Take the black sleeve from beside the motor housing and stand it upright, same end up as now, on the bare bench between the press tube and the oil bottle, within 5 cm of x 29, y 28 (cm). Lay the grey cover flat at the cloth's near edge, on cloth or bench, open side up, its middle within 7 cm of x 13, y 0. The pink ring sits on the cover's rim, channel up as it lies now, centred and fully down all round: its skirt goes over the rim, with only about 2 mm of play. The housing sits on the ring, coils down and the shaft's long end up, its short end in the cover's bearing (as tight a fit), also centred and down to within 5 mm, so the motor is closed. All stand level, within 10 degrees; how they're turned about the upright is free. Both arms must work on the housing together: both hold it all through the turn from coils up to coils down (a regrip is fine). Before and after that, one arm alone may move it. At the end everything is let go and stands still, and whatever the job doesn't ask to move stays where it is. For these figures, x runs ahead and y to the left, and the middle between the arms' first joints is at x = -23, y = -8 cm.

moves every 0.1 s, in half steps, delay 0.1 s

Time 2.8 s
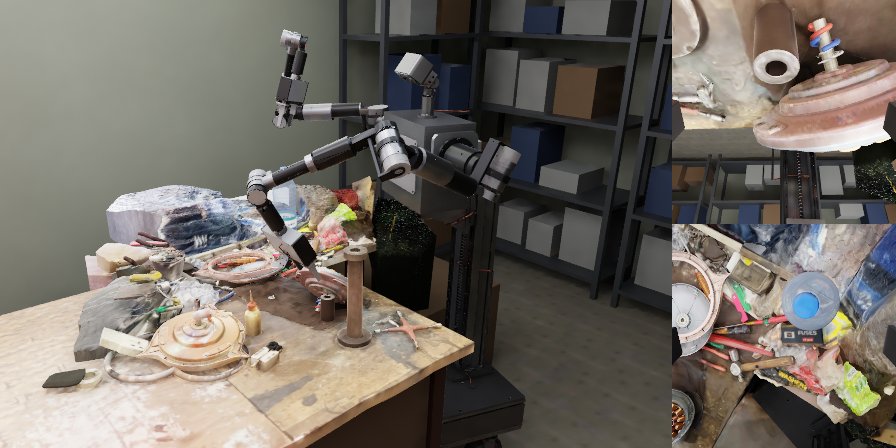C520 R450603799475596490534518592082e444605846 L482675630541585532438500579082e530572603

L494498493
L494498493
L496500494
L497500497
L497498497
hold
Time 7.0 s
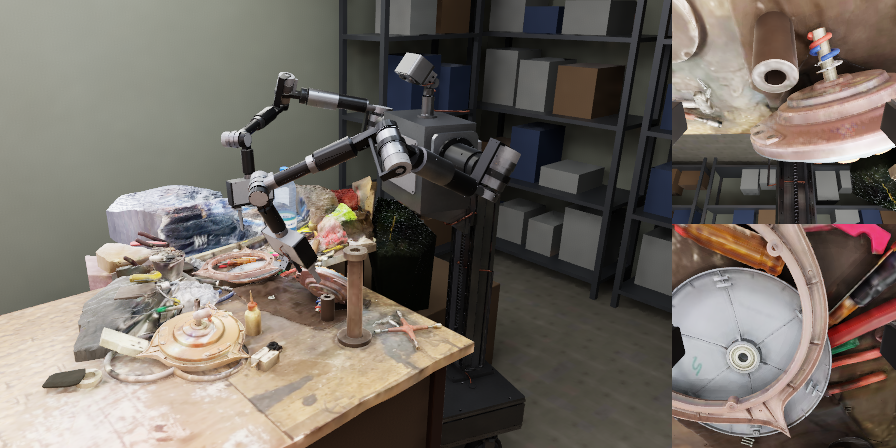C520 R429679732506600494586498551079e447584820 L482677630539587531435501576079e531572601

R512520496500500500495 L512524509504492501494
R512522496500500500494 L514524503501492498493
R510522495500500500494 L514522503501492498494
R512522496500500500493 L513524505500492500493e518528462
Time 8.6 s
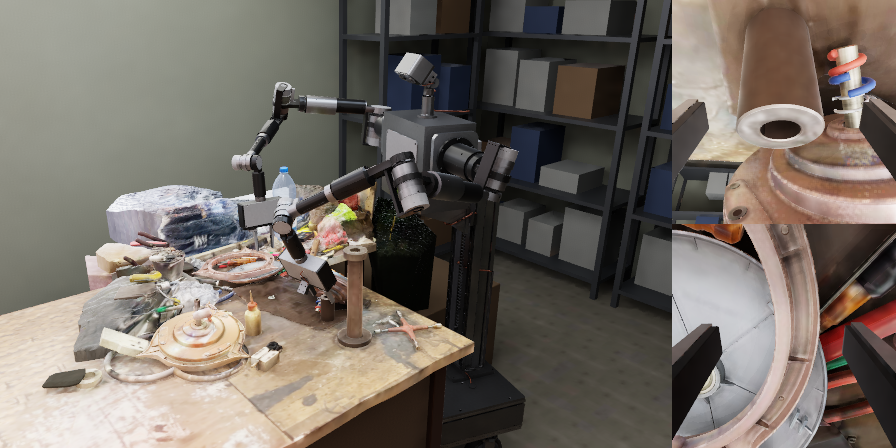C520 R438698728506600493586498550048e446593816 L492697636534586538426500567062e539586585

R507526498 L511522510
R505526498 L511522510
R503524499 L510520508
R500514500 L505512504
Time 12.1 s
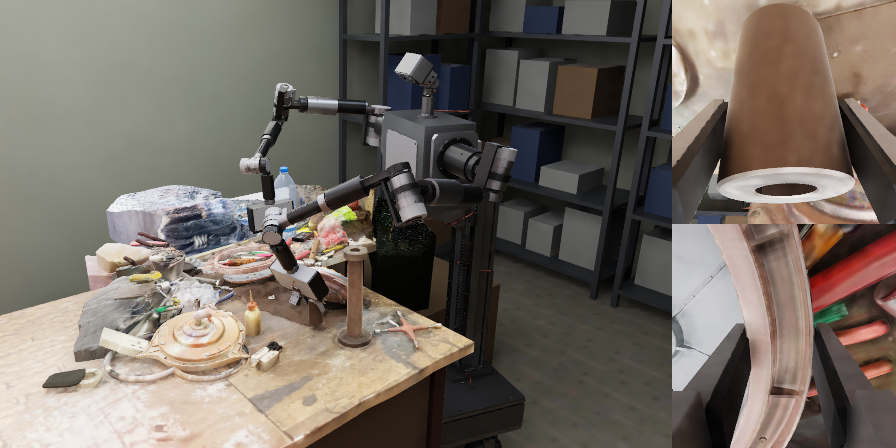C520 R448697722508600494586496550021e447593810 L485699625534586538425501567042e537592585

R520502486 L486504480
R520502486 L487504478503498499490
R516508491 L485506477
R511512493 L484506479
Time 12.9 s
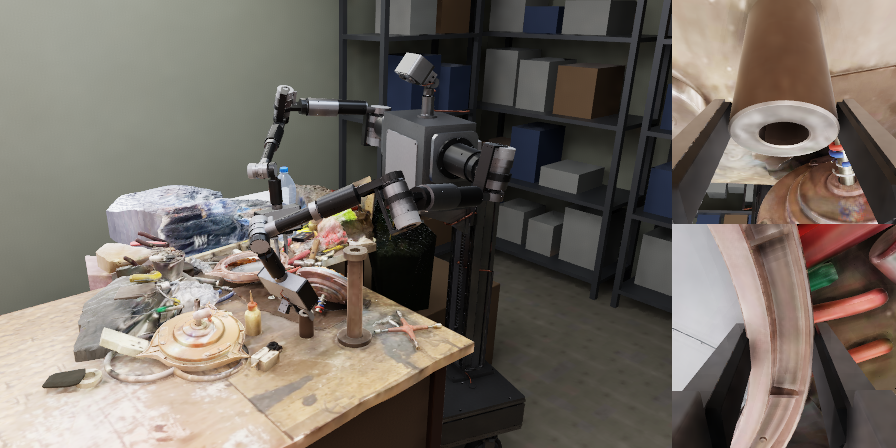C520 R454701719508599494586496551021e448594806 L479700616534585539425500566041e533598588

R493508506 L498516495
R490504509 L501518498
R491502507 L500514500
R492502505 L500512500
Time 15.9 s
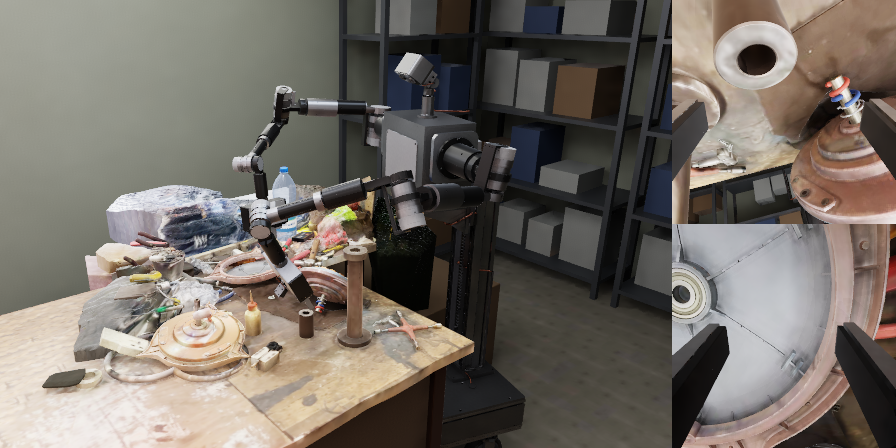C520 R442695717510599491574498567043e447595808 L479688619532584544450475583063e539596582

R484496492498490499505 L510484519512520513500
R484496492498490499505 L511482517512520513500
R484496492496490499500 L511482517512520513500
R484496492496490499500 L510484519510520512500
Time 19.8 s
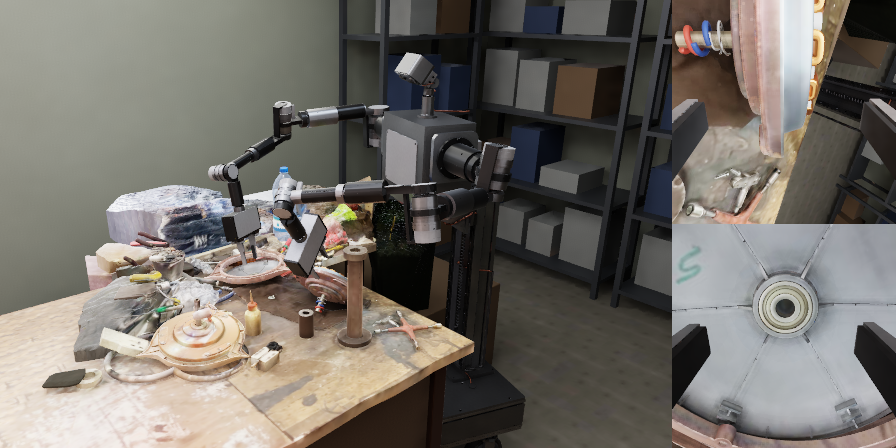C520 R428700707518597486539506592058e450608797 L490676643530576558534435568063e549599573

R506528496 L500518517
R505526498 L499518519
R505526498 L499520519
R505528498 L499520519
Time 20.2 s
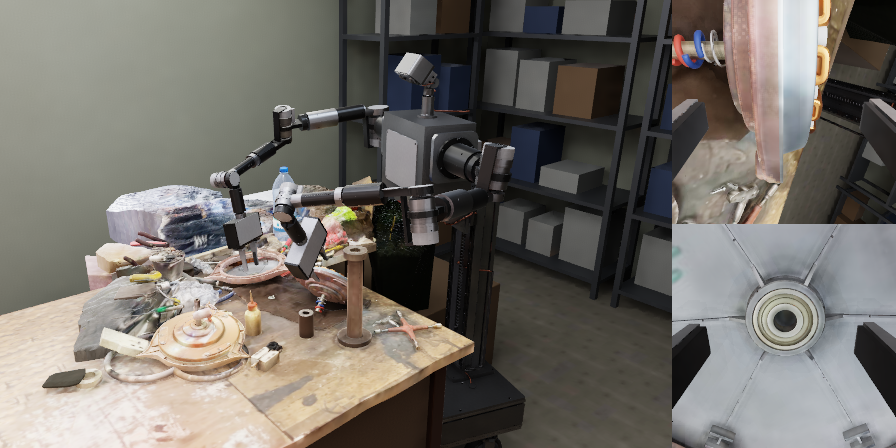C520 R429706707518597486539506592058e451612795 L490680647530576558534435568063e548601574

R506528496 L501520520
R506526496 L500520517
R505522498 L501516515
R505518498 L500512513
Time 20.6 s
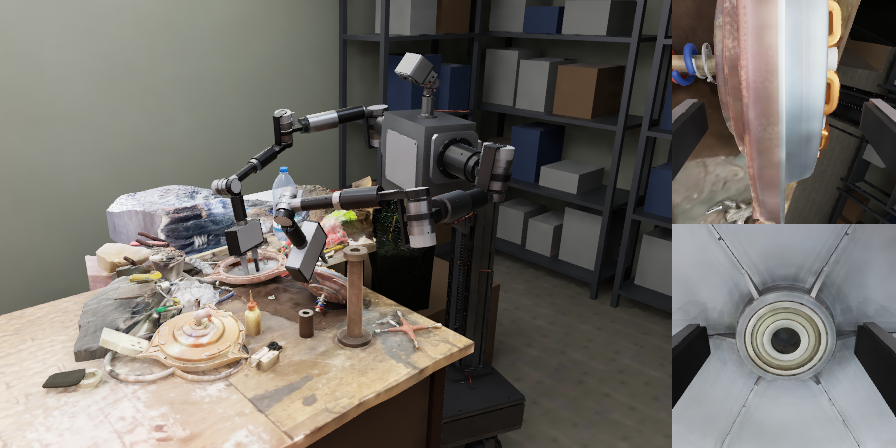C520 R430711706518597486539506592058e451615794 L490684650530576558534435568062e546603575

R503510499 L500506506
L501504503
R502502501498500499460 L500502500499500502460
R502502501498500499460 L500500500499500502460
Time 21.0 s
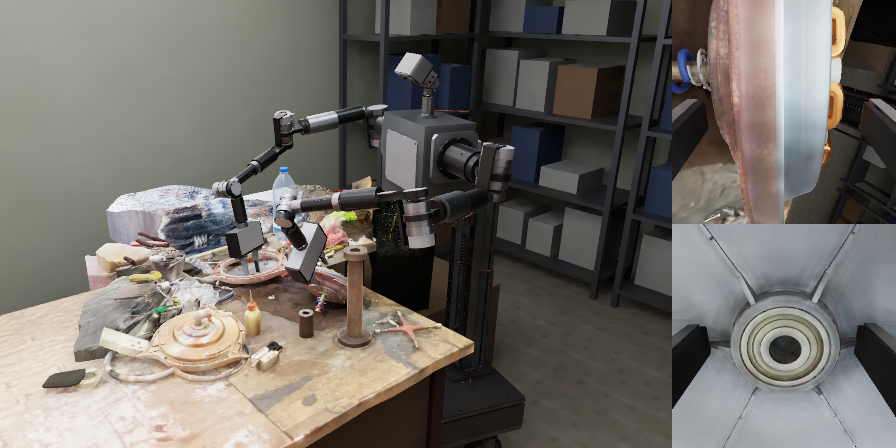C520 R430713706518597486539506592040e452616794 L490685652530576557535435568036e546603575

R500502500500500500462 L500500500500500500465
R500500500500500500462 L500500500500500500470
R500500500500500500461 L500500500500500500470
L500500500500500500470
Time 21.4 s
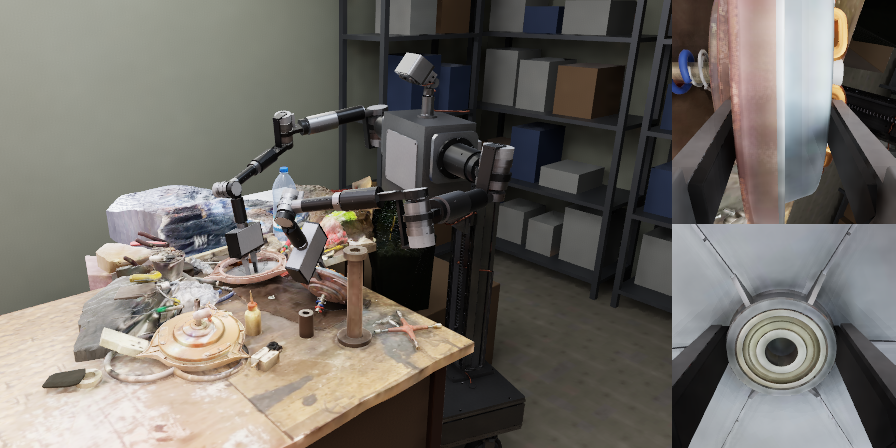C520 R430713705518597486539506592040e451615794 L490685651530577557535436568031e546603575

R500496500 L500496500
R500494500 L500492500
R500486500 L500484500
R500478500 L500478500
R498474499 L500472500503500499490
R498474499501500503490 L499468504
R498474499507500509490 L499468504
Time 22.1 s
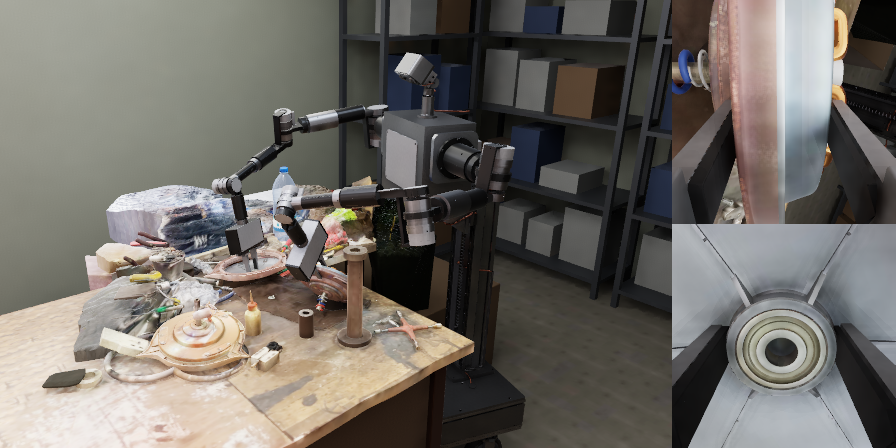C520 R430708706517598487539506592040e451612794 L490681651531576557535436568031e546601575

R498472499510500514490 L497468501
R498470499513498518490 L497468503
R498470499515498518490 L499468504
R499478497512500515490 L499474504
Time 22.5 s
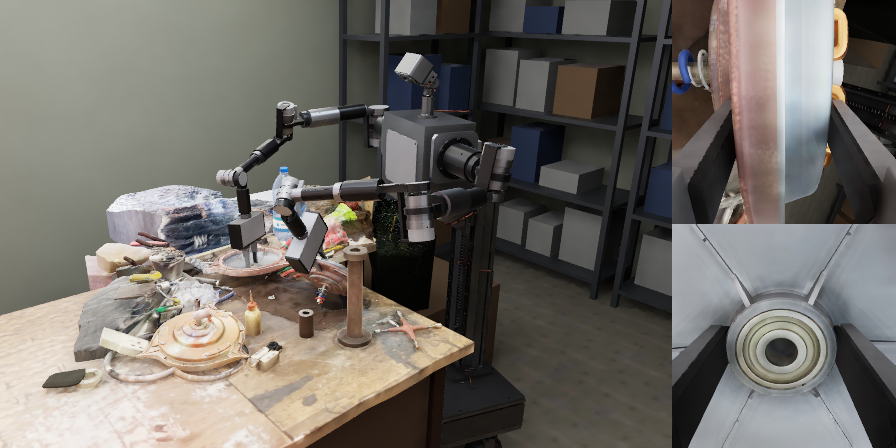C520 R429703707505600497538501592040e453606791 L490675651531577556535436568031e546599575

R499484497508500512490 L499480504503500499490
R501490498504500506490 L499488502
R501496498 L499494502
L501496503
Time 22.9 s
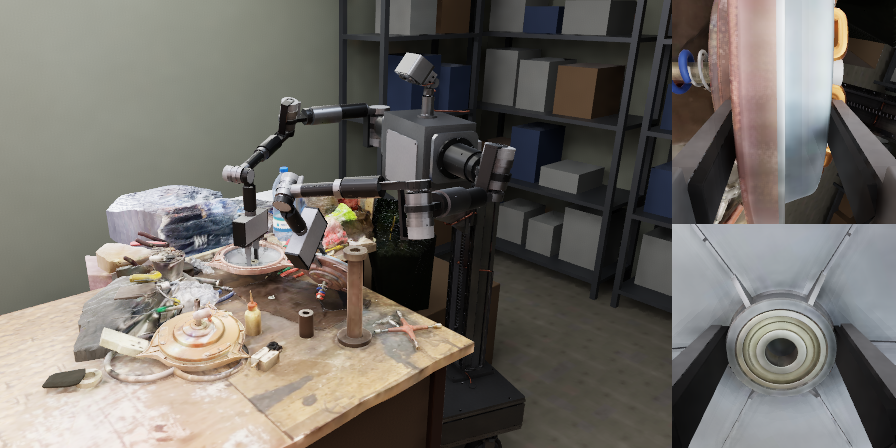C520 R430701706500600501538499593040e454603788 L490674651531576557534435568031e547598575

L499494504
L499496504
hold
hold
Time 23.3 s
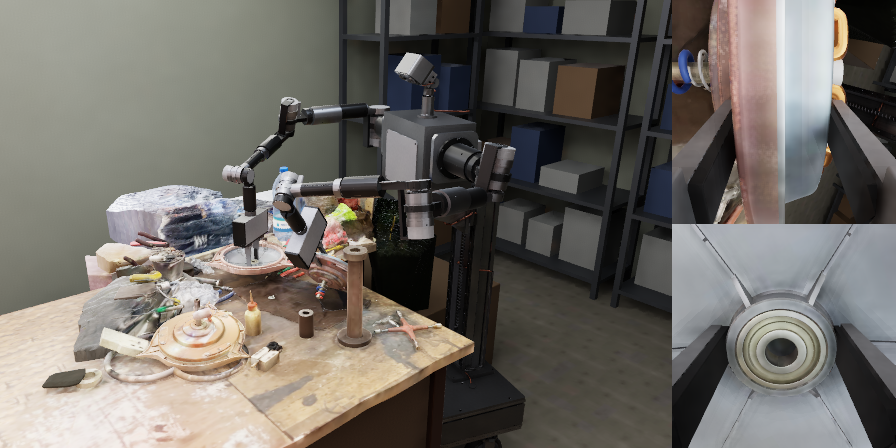C520 R430701707500600501538499593040e454602788 L490673651531576557534435568031e546598575

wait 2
R504500500500496500490 L500496500500502500490
R507500498500494500490 L500494500500506500490
R516500497500490500490 L502490501500510500490
R522502498500484500490 L501486503500514500490
R525502496500482500490 L501482503500516500490
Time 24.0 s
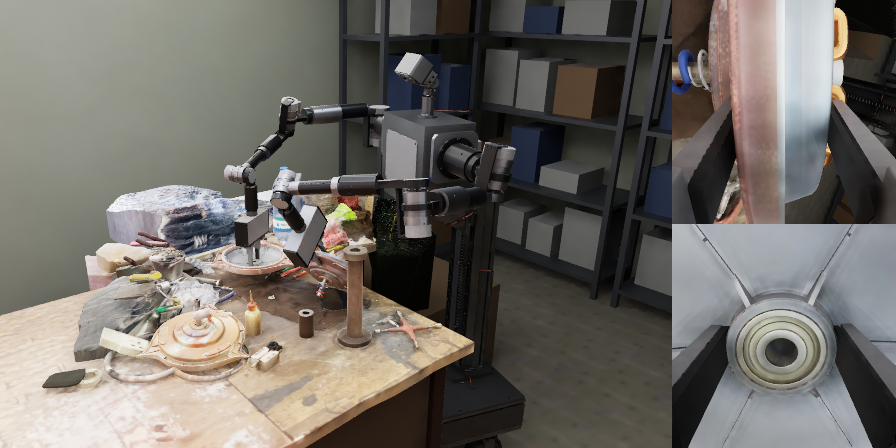C520 R433701706500600501531499595040e454602788 L490671651536576555538435565031e544597577

R527502497500482500490 L501482503500516500490
R527500497500482500490 L501482503500518500490
R527500497500482500490 L499482502500518500490
R527502497500482500490e498508506 L499482504502516501490
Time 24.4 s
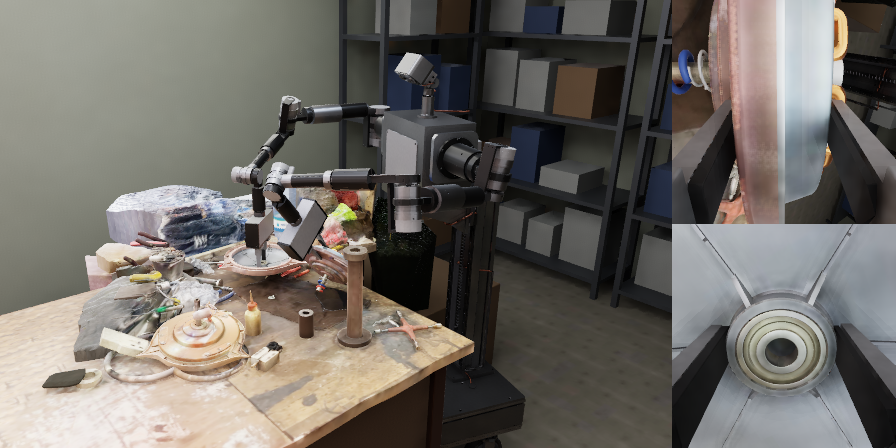C520 R439701705500600501517499598040e454602788 L491667651543575550547434559031e540595582

R526502499500482500490e496510505 L500484504500516500490
R527502497499482497490 L501484503500518500490
R527502497500482500490 L501482503500518500490
R527502497500482500490 L501482503500516500490
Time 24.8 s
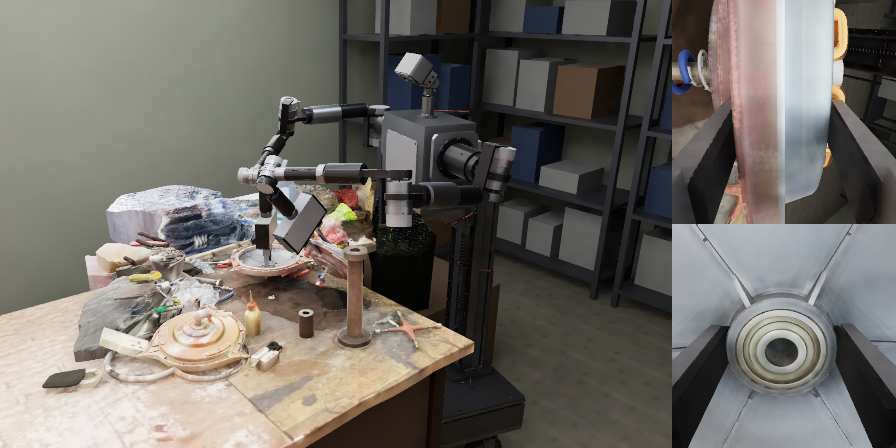C520 R444701705500600500504500600040e454602789 L491663652549575544554434552031e536594587

R527502497500480500490 L501482503500518500490
R527502495500482500490 L499484502501518498490
R527500497500482500490 L499484502501516498490
R527502497500482500490 L501484503500516500490
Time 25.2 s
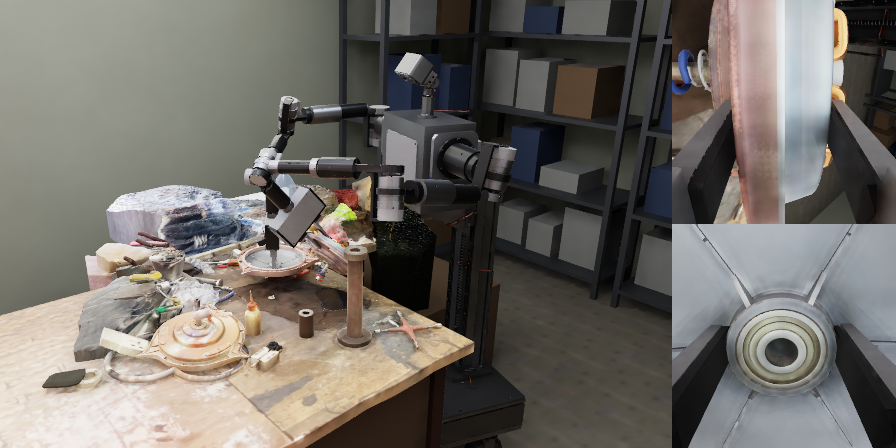C520 R450702704500600500490500599040e454602789 L491659652555574538560433544031e532592592

R527502497500482500490 L501482503500518500490
R527502497500482500490 L502482501500518500490
R527500497500482500490 L501484503500518500490
R527502497500482500490e501512498 L501484503498518499490
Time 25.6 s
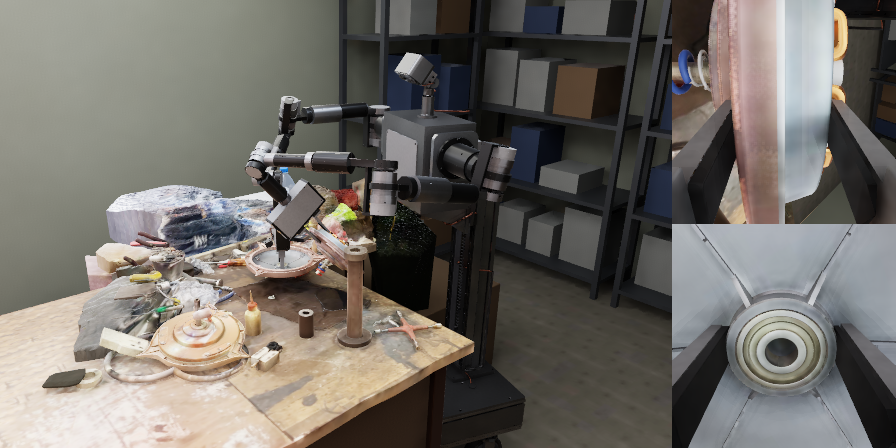C520 R455702703500600500478500597040e454602788 L491655652559574532565433536031e529591597

R527502497500482500490e501514498 L502482501498516499490
R529502496500482500490 L502482501500516500490
R527502495500480500490 L500484500500518500490
R527502497500480500490 L500484500500518500490
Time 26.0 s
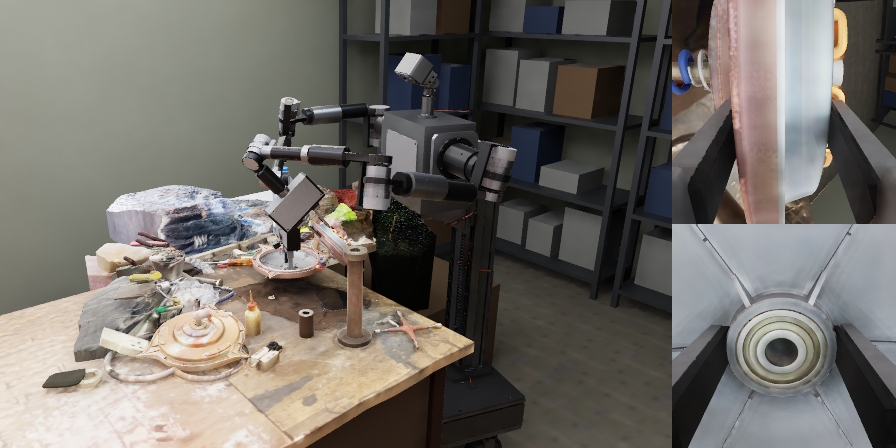C520 R461702702500600500462499592040e455603787 L492651653563574522569433526031e525589603

R527502497500482500490 L501482503500518500490
R527500495500482500490 L501482503498516499490
R527500495500482500490 L502484501498516499490
R527502497500482500490e501514496 L500484500500518500490
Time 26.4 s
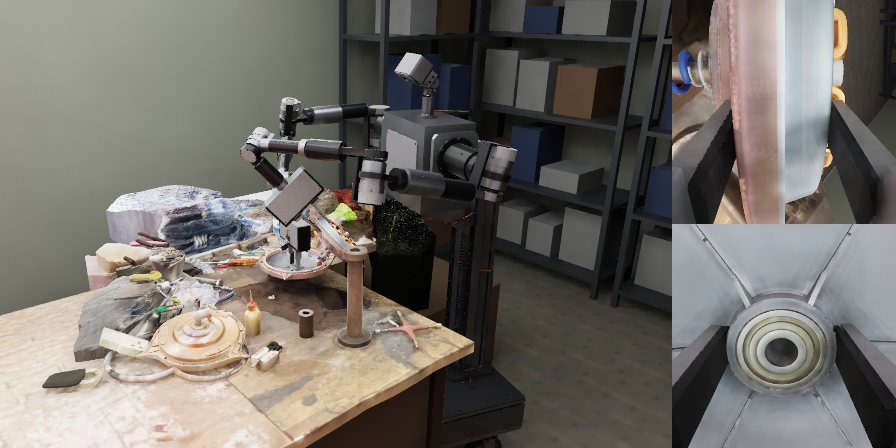C520 R467703702500600501450499586040e455603786 L492647653566574514572433517031e523587608

R527502497500482500490e501516496 L500482500500518500490
R529502496501482498490 L502482501500518500490
R529502498501482498490 L502482501498518499490
R529502496500482500490 L500484500498516499490
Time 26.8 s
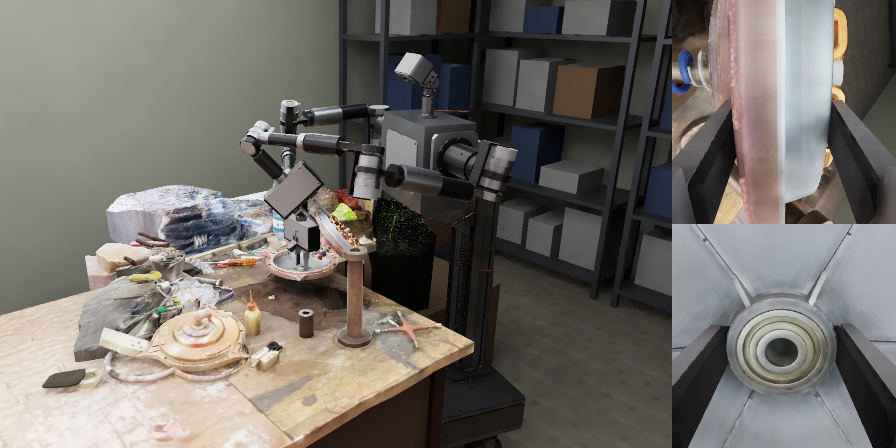C520 R473703701500600501438500578040e456605785 L492643653567574505573433507031e521585613

R527502495500482500490 L500484500500516500490
R527502497500482500490 L501482498500518500490
R527502497500482500490 L503482499498518499490
R529502496500480500490e502518494 L502482501498516499490
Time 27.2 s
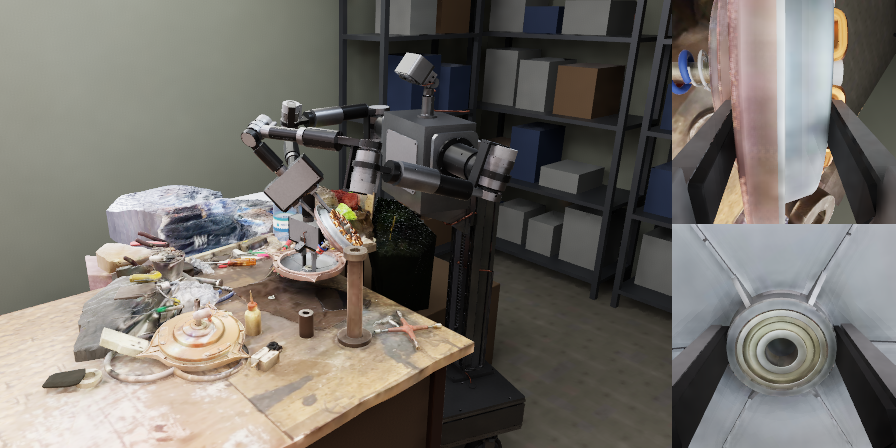C520 R479703700500600501428499569040e457606783 L492639654568574496574432497031e520583617

R527502497500482500490e501520496 L500482500498518499490
R529502496499482497490 L500482500500518500490
R529502496500482500490 L500482500500516500490
R527508497500482500490 L501482498498516499490
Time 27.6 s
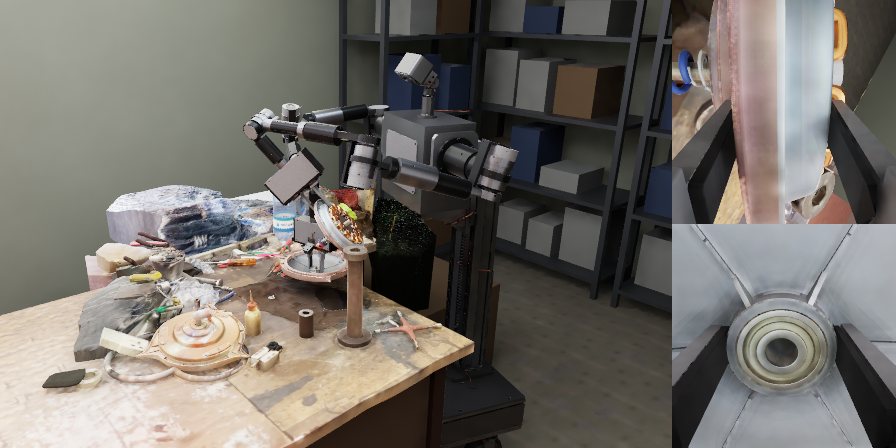C520 R484704699500600501419499558040e458608781 L492635655567574488572432486031e519581621

R524510498500480500490 L501484498498518499490
R522514498500482500490 L501486498498516499490
R522518498500482500490e504528495 L501488498498512499490
R522518499500482500490e504532495 L501492498500506500490
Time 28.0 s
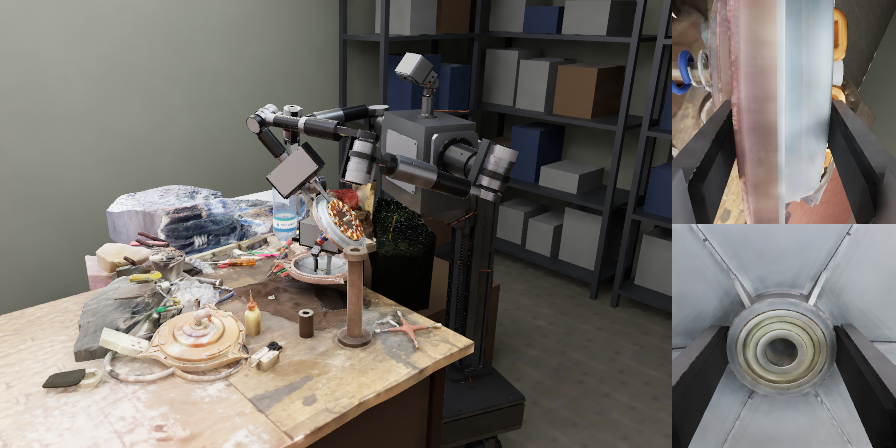C520 R489706699499600500411499546040e459610779 L492632655565573480570432478031e519580624

R524518498501482498490 L501496498
R520518497500482500490
R520518497500484500490
R515516499500488500490
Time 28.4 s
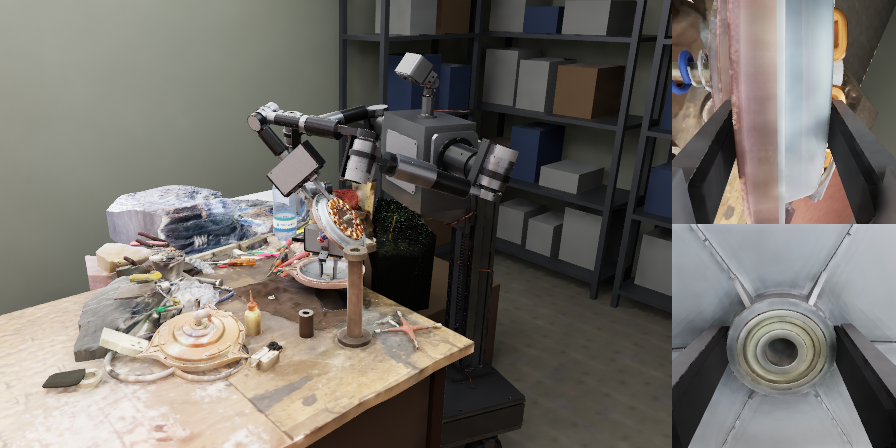C520 R494710698500600501406499533040e460615778 L492632655565573480570432477031e519579625

R511514500500492500490e502528501
R504512500e501530503
R505510498
R502506501
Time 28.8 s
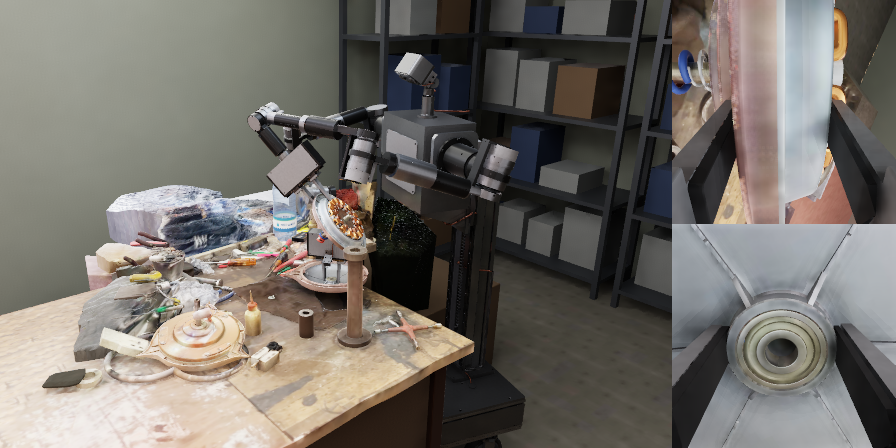C520 R496713698500600501404500530040e461618777 L492632655565573480570432478031e519579625

R500504500
R500502500500498500514
R502500501500498500510e499512504
R502500501500500500505e499512504
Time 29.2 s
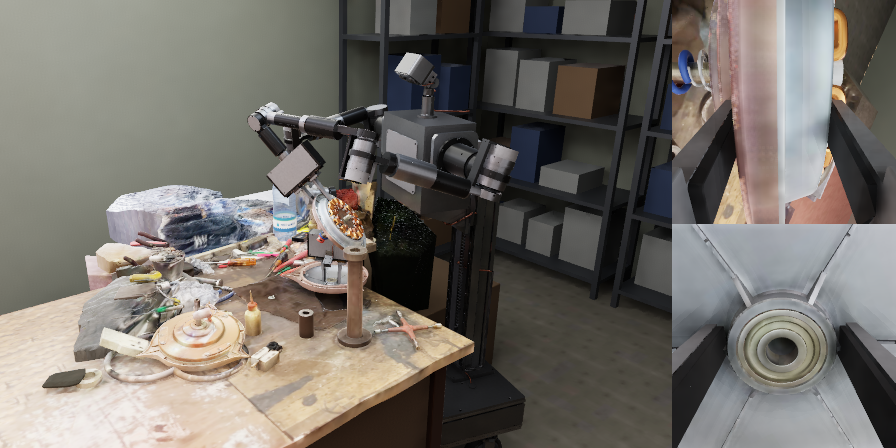C520 R496713697500600500404500529053e461619777 L492632655565573480570432478031e519579625

hold
hold
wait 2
R500496500 L500498500500504500490
R499492502 L500496500
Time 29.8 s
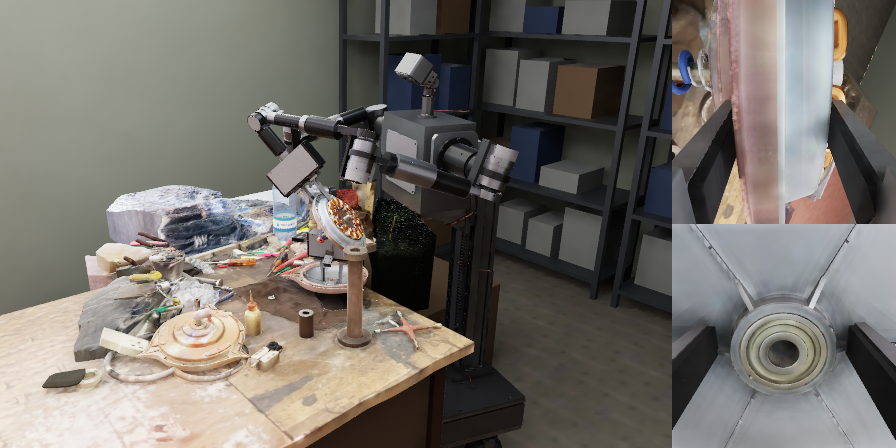C520 R496713698500600500404500529051e461619778 L492632655565573479570432477031e519579625

R499484502 L502490501500508500490
R499478502 L504486501500512500490
R501474503e495502509 L504486501500512500490
R500474504e495504509 L504486501500514500490
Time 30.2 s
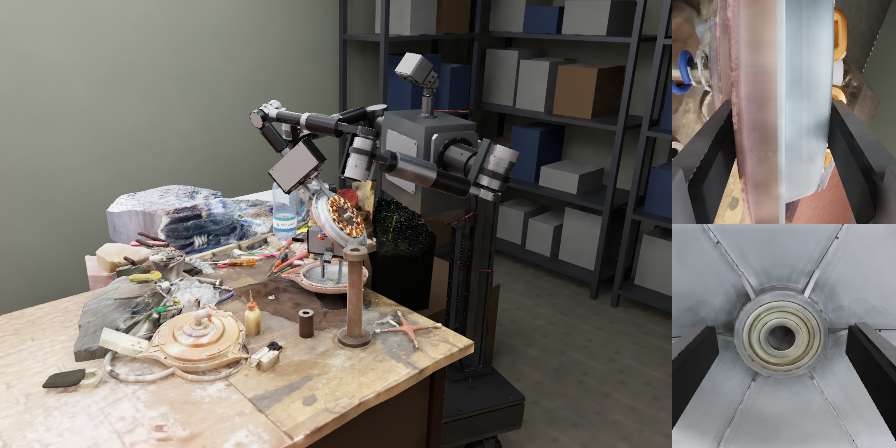C520 R496709698500600501404499529051e461618778 L493629655563573475568432473031e519578626

R501474503 L504484501500514500490
R501474503 L504484501500514500490
R501472503 L504484501500514500490
R499472504 L504484501499512502490
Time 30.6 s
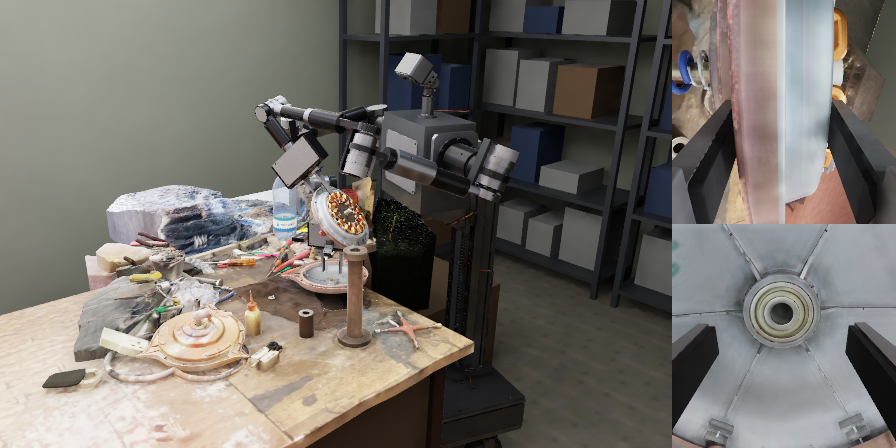C520 R496703699500600500404500529051e460617779 L494626655560573468564432465031e519576627

R499474504 L504486501499512502490
R500474504 L504484501500514500490
R500472504 L504484501500514500490
R499472502e496500505 L504484501500514500490
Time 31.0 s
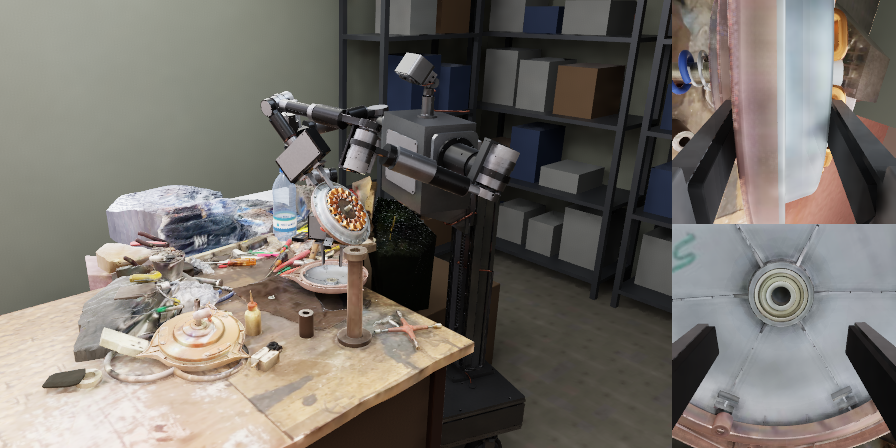C520 R496697700500600500404500529051e459614780 L495623655557574463561432459031e520573628

R499474502e496502505 L504484501500514500490
R503474503 L504486501500514500490
R500472504 L504486501500512500490
R499472502 L504484501500512500490e508480507
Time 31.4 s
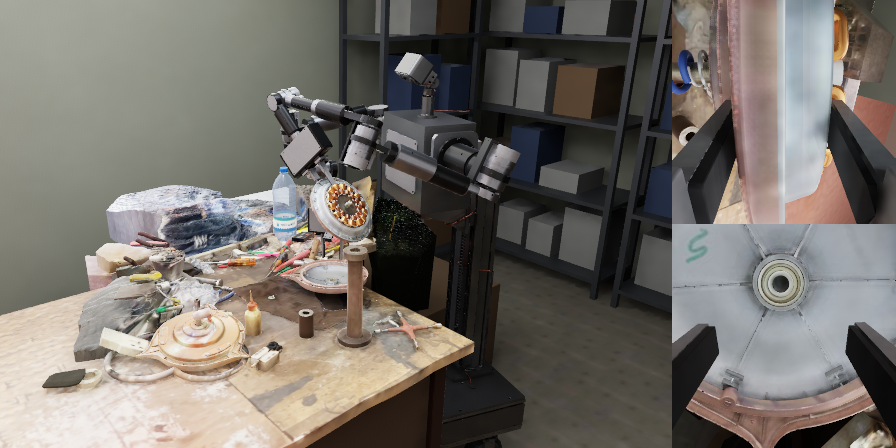C520 R496691701500600500404500529051e458612781 L496619656553573458557432453031e521571629

R499478502 L502486501500510500490e508480507
R501484503 L501490498497508501490
R500492500 L501494498
R500496500
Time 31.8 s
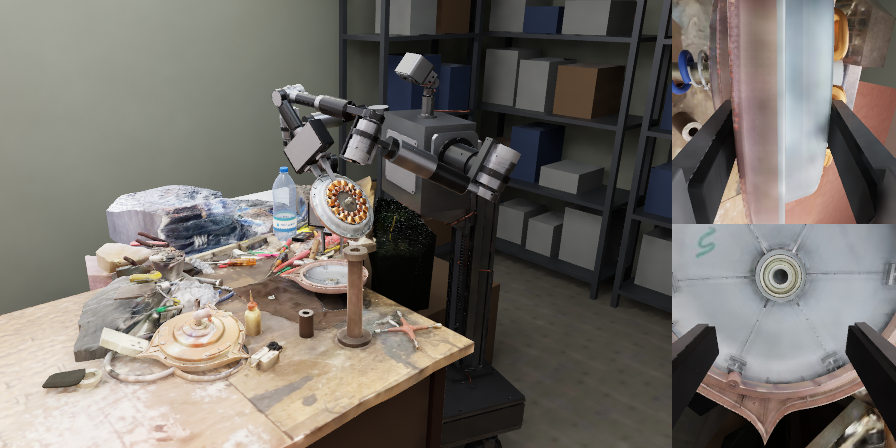C520 R497688702500600500404500529051e458610781 L496617656550573454554432450031e522568630

hold
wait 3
R490496492494500504500e496494505
R470486476479496518500e489470519
R453466459460488532500e480442535
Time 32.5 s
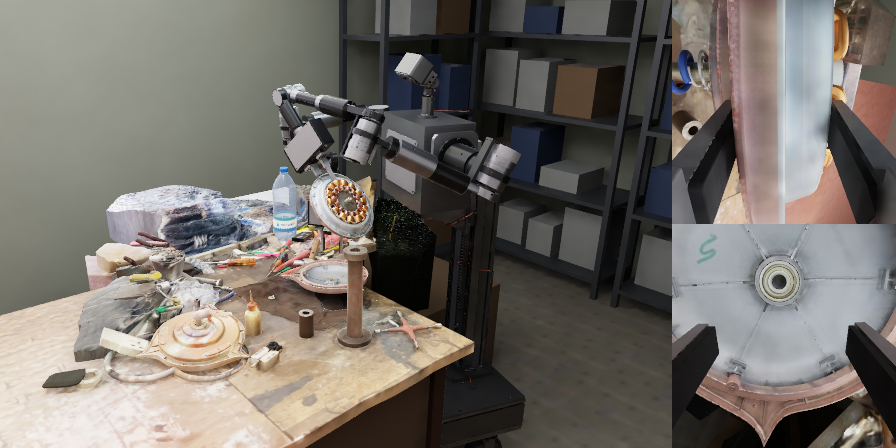C520 R494686699494600492404497528051e457606784 L496617656550573454554432450031e522568630

R452440450447480538500e477422549
R472416454441472538500e480408559
R505406470443464532500e487406563
R534414489452460525500e493414559
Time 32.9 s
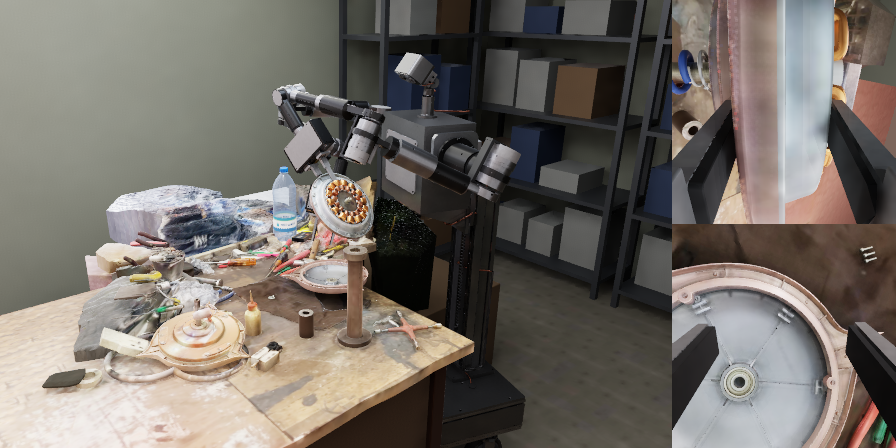C520 R490669688476582448403479513051e453590794 L496617656550573454554432450031e522568630

R543434505466466517500e499432549
R531460509481478510500e502460530
R512486507494492504500e500484511
hold
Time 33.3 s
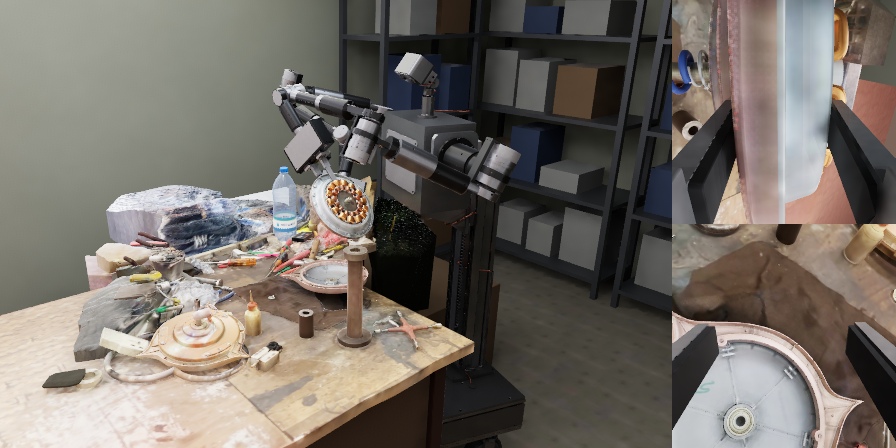C520 R497660689480569431404472500051e453580802 L496617656550573454554432450031e522568630

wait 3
R496500499e500500500
R489500494497500503500e500500500
R483498489493502506500e501500498
R476496485491502507500e501500496
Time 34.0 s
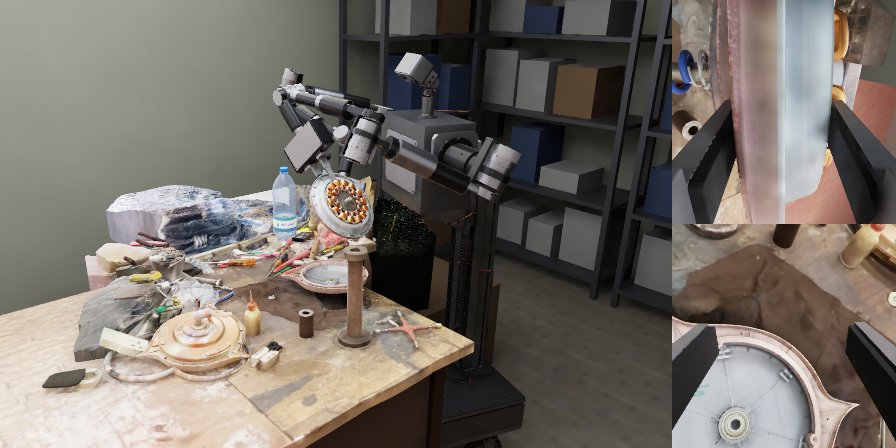C520 R494660688478567429405470501051e453579802 L496617656550573454554432450031e522568630

R470494478488502510500e501500496
R464492476484502513500e502502494
R465488472482500513500e501502496
R465486472482498515500e501502496
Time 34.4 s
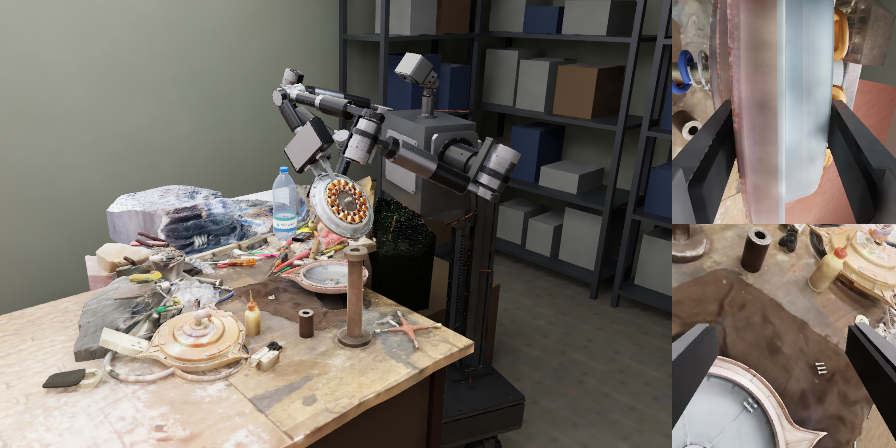C520 R486657682471555422408462507051e453579801 L496617656550573454554432450031e522568630

R470482472479498516500e502502494
R476480472477496515500e503502493
R483476472477492515500e502502494
R488474474477490515500e501500496
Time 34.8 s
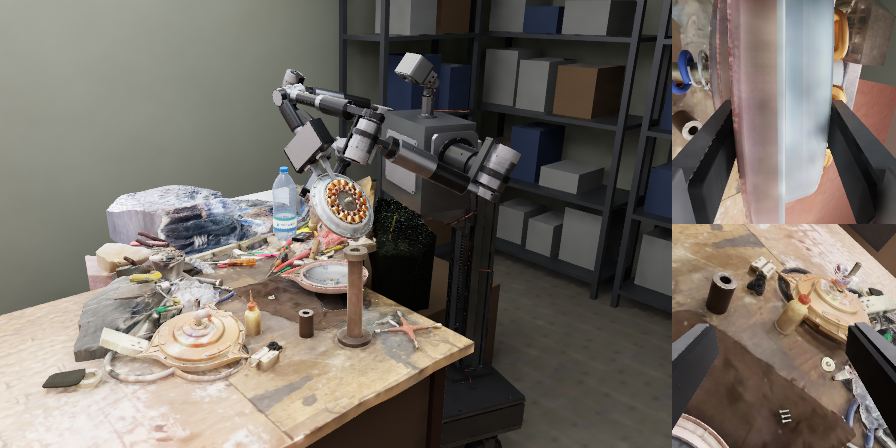C520 R481652676468537412413452511051e453580800 L496617656550573454554432450031e522568630

R498474476478486513500e502500494
R508476478480484514500e502502494
R513476481480484514500e503502493
R522480487483482511500e502502494
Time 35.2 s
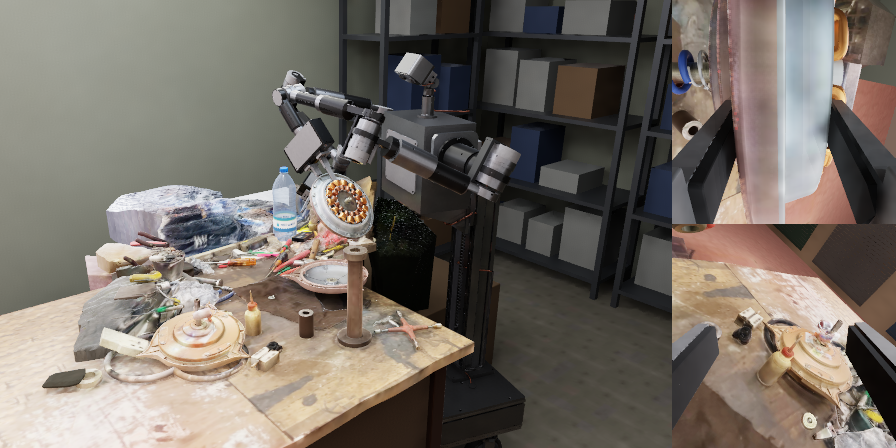C520 R482645670476517404417445511051e454580799 L496617656550573454554432450031e522568630

R527484491486482510500e502500494
R529486491486482510500e502500494
R532490495488480508500e502502494
R530494498491482507500e501500496
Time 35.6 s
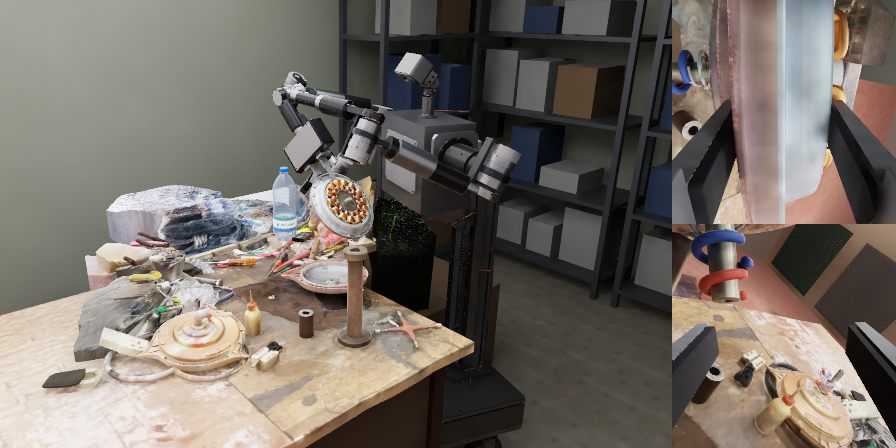C520 R488641669490505401420440505051e454580797 L496617656550573454554432450031e522568630

R527496502493486506500e501500496
R526498503494488504500e501500496
R518498503497490503500e501500498
R510502502e500500500
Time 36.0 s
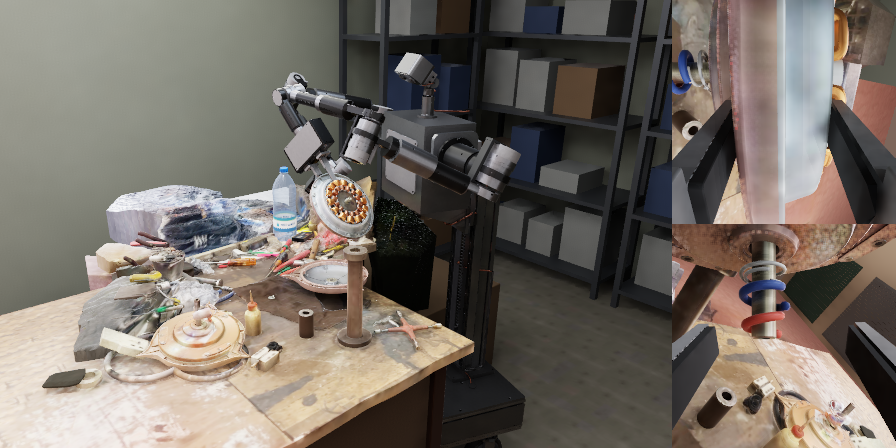C520 R494641669500501400422437499051e454580797 L496617656550573454554432450031e522568630

Re501502498
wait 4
R501500496
R503498491
R504500484498502499495
